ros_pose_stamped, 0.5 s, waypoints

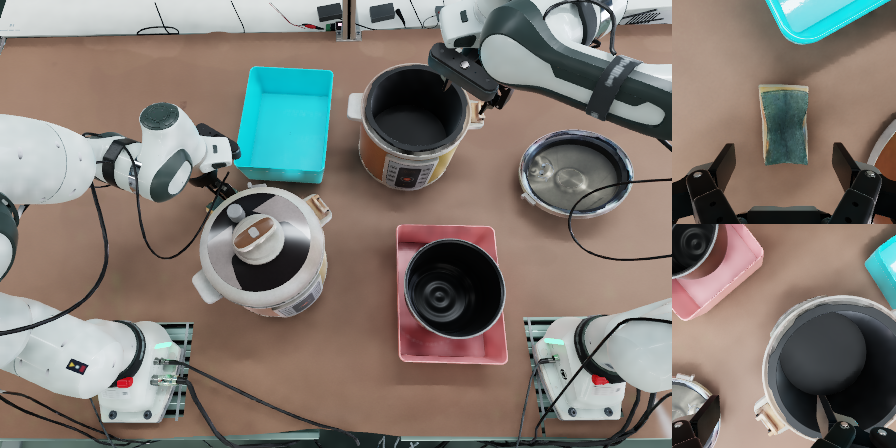R 454 -214 372, 0 0 -100, 66 75 0, 83. L 395 360 75, 0 0 -100, -55 -84 0, 84. Camera -35 32 1047, 33 1 -94, -1 -100 -2
right_pose: {position: {x: 0.4539, y: -0.2135, z: 0.3718}, orientation: {x: -0.355, y: -0.935, z: 0.001, w: 0.001}}
right_gripper: {position: 0.0827}
left_pose: {position: {x: 0.3950, y: 0.3598, z: 0.0747}, orientation: {x: 0.958, y: -0.287, z: 0.001, w: 0.000}}
left_gripper: {position: 0.0837}

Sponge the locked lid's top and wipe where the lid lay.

right_pose: {position: {x: 0.4542, y: -0.2133, z: 0.3719}, orientation: {x: -0.355, y: -0.935, z: 0.001, w: 0.001}}
right_gripper: {position: 0.0834}
left_pose: {position: {x: 0.3961, y: 0.3595, z: 0.0207}, orientation: {x: 0.958, y: -0.287, z: -0.001, w: -0.001}}
left_gripper: {position: 0.0839}
